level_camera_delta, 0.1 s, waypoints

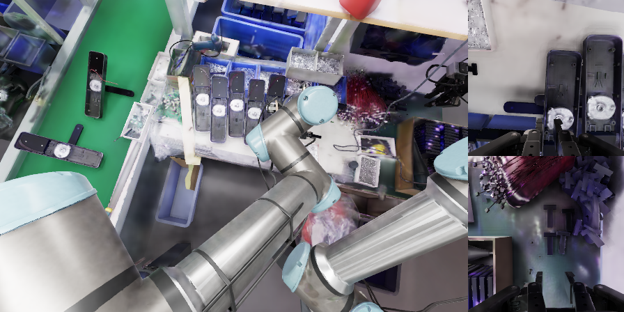R 758 663 385, 0 100 0, 21 0 98, 32. L 184 629 318, 3 91 42, -100 0 9, 17. Camera 746, 2 97 24, 100 -2 0

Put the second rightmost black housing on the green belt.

R500501500500500499501 L502505503500500500501
